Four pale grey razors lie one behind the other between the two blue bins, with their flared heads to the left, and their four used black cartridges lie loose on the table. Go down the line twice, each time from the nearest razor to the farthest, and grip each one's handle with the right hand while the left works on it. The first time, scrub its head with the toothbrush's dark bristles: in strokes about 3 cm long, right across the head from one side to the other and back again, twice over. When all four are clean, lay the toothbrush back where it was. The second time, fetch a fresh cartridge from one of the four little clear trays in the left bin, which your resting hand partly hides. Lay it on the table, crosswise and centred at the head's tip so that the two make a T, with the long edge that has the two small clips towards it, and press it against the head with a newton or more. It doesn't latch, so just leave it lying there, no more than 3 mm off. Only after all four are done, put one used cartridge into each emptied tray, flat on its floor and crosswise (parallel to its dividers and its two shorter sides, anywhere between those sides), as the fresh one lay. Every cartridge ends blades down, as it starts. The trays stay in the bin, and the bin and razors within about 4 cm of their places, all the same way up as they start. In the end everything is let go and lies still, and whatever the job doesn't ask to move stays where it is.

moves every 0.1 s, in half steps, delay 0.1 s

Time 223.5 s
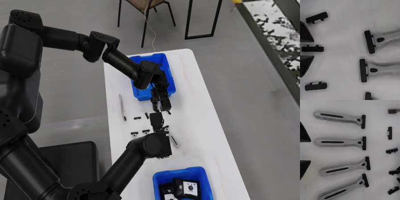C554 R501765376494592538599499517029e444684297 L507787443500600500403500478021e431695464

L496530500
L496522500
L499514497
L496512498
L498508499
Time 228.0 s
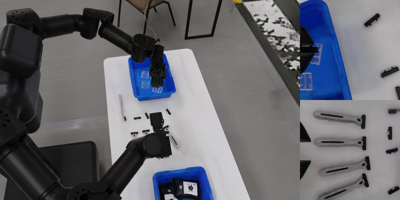C554 R501765376494592538599499517029e444684297 L505768473505599515402502519012e425683489

L494590563510516502490
L494570534507510503490
L497546523505504502490
L501518512
L499506506
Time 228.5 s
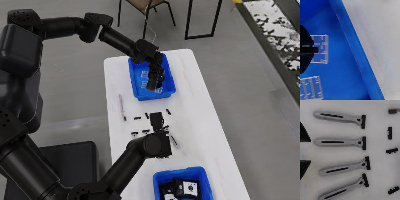C554 R501765376494592538599499517029e444684297 L504783482505598520404500526012e424687487

hold
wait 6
L502504501
L502510501
L501520503
L498528504
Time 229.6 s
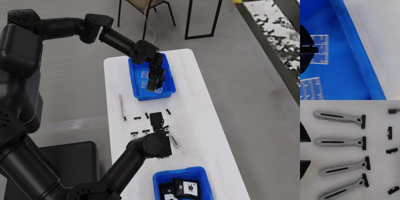C554 R501765376494592538599499517029e444684297 L505784483506598520404500527012e425688486

L497526503
L496520500
L496514494
L495512491
L496508494
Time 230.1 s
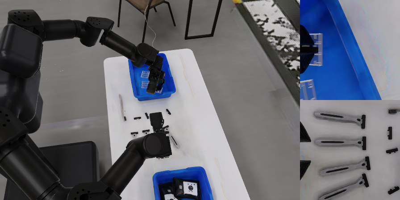C554 R501765376494592538599499517029e444684297 L505789482506598520404500527012e426689483

L496506498
L498504499
hold
hold
hold
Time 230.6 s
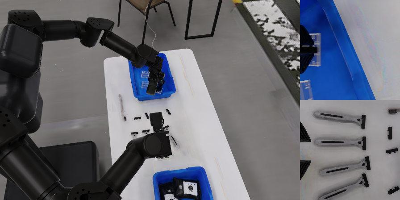C554 R501765376494592538599499517029e444684297 L505789481505598520404500527012e426690483

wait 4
L500500500500502500514
L500500500500502500514
L498500499500500500512
L500498500500500500505
hold
hold
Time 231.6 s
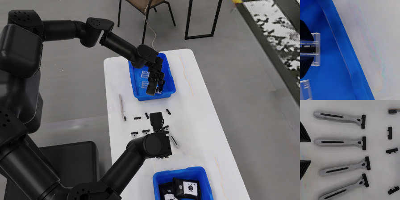C554 R501765376494592538599499517029e444684297 L505789481506598520404500527024e425690483

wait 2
L498490499
L498482499
L500454489498496499500
L498430480496494498500
L497402462493490495500
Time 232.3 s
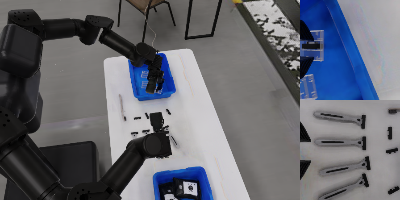C554 R501765376494592538599499517029e444684297 L503782480504598520403499524024e424687487

L489388449493486497500
L482402420487476494500
L477424403485466494500
L462470383483460499500
L458504370481454498500
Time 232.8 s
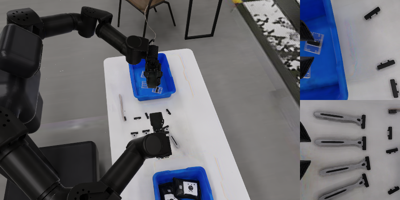C554 R501765376494592538599499517029e444684297 L499762465504599513400504501024e422684491

L456548380482458501500
L462574398484464502500
L470592428489474504500
L477598448492480503500
L486574472495486502500
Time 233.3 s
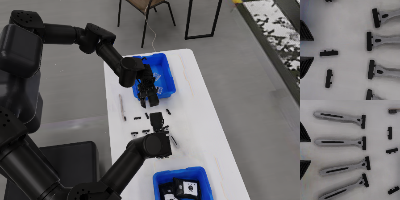C554 R501765376494592538599499517029e444684297 L491776441502600502405502470024e424696479

L486550481497492503500
L497520492
L498506495
hold
hold
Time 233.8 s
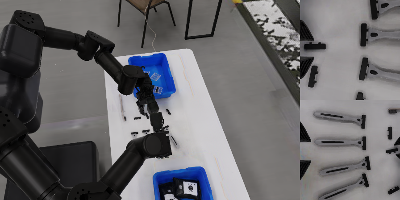C554 R501765376494592538599499517029e444684297 L489785438500600500406500465024e422702473

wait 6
L503508499
L505516498500498500500
L504528500
L502536501
L497530501
L496520500
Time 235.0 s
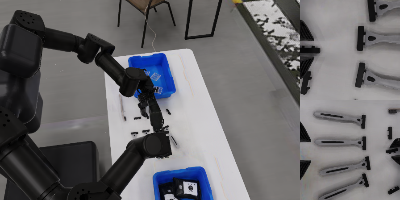C554 R501765376494592538599499517029e444684297 L491790437501600500407501464024e422704471

L497514501
L497512501
L497508501
L496504498
hold
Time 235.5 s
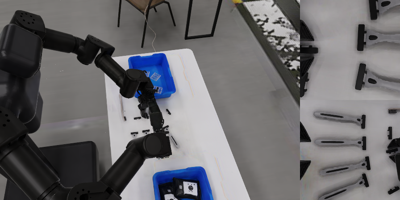C554 R501765376494592538599499517029e444684297 L491792437501600500407501464024e422705470

hold
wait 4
L498502499500498500476
L498502499500498500476
L499502502502500501483
L498502504502500501489
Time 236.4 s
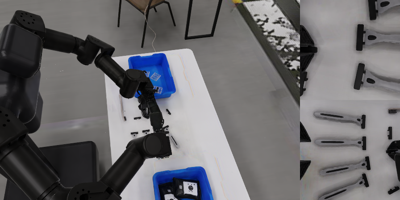C554 R501765376494592538599499517029e444684297 L490792437501600500407501463012e422705469

L498502504502500501490
L499502502500500500489
hold
L498502504
L498496504
L498488504
L500458511500498500490
L505432518
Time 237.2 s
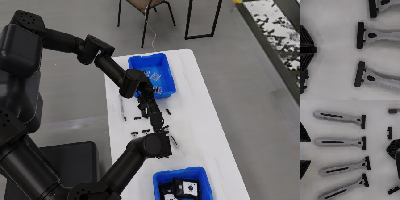C554 R501765376494592538599499517029e444684297 L489790437499600499407499463012e422703472

L516398533500494496490
L515380541498490495490
L522388569497484492490
L523408587495480491490
L524450615493472490490
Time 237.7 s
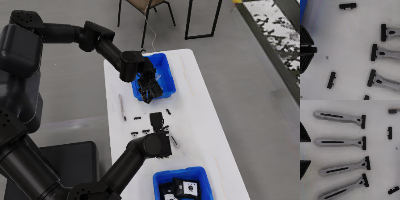C554 R501765376494592538599499517029e444684297 L492765451503600497412501452012e421695484

L528478630491468490490
L522518640491466492490
L523538643491466492490
L517560641488466493490
L520570640488466493490
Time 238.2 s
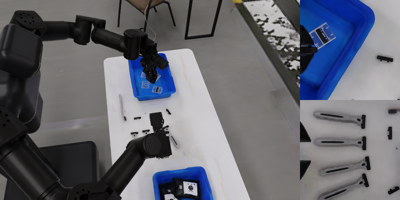C554 R501765376494592538599499517029e444684297 L499769483514599491428504430012e414695493

L515568626489468495490
L511560610490472498490
L509540574493482497490
L506524551496488498490
L507508523498494499490
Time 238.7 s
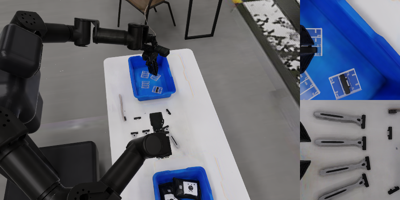C554 R501765376494592538599499517029e444684297 L502783507519597487443500418012e413697492

L504498511
L505494502
L504494502
L504496502
L504496502
L504496502
L504496502
L504496502
L501498503
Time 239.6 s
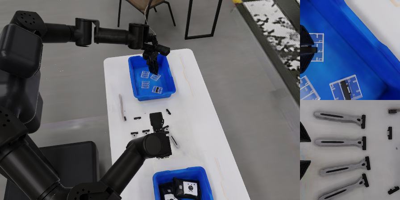C554 R501765376494592538599499517029e444684297 L502783508519597487444500417012e415696491

L502498501
hold
L502504501
L504512500
L505520498
L507524499
L502522501
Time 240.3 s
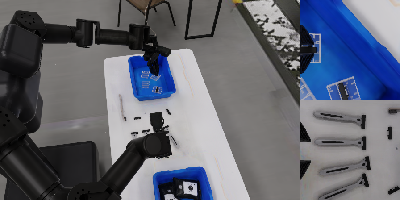C554 R501765376494592538599499517029e444684297 L503785507520597487444500417012e416696489

L498518504
L493512506
L491508505
L493506506
L495504507
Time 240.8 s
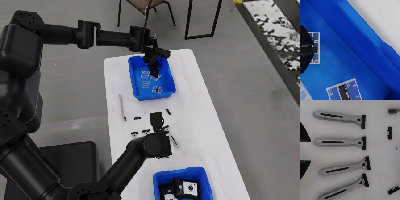C554 R501765376494592538599499517029e444684297 L503789507520597487444500417012e418697487

L496502505
L497500503
hold
hold
hold
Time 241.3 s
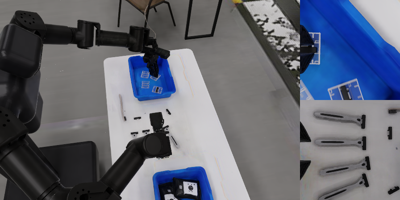C554 R501765376494592538599499517029e444684297 L502789508520597487444500417012e417697488

hold
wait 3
L500500500498500499514
L500500500498500499514
L499500502500500500512
L499502502500500500505
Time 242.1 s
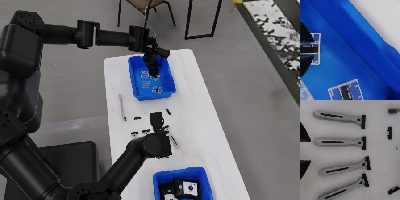C554 R501765376494592538599499517029e444684297 L502789508520597486444500417023e417697488

hold
hold
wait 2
L498492499
L498486499
L501468483501506498500
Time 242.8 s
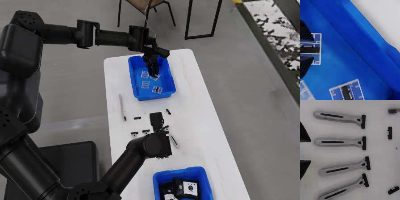C554 R501765376494592538599499517029e444684297 L502788508520597487445500417024e416697489

L504454465501508498500
L517438431501516498500
L525430408501520498500
L531426389502524496500
L534424382502526495500
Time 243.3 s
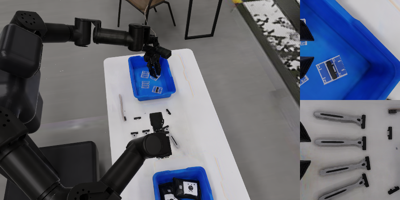C554 R501765376494592538599499517029e444684297 L505773492519597485435501424024e415696491

L536432372500528496500
L538438368500528496500
L536466374500526496500
L535490376501526494500
L526538396502522496500
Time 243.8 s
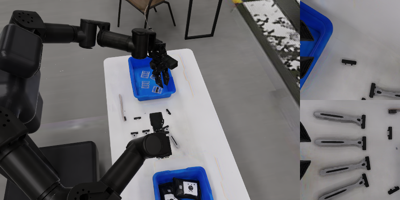C554 R501765376494592538599499517029e444684297 L514762459519596480419504442024e422695483

L522570416502518496500
L511592446502512501500
L503600464501506503500
L501576483
L496552489499502502500
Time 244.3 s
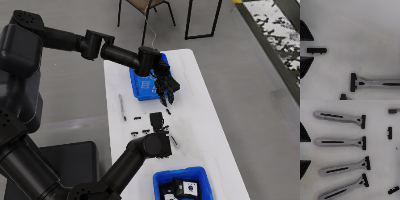C554 R501765376494592538599499517029e444684297 L518782445518596478414505450024e427698470

L501522498
L498508499
hold
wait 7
L502506495
L507514490502498501500
